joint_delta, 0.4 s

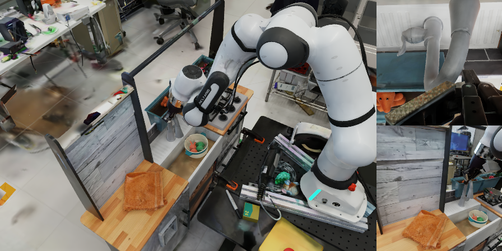R joints 4 38 -1 -120 -7 179 8, 657 42 315, 35 1 -93, -3 100 0, 2. Camera 88 700 1267, 38 -54 -75, -82 -57 0

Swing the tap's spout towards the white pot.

R452472508439494545474499
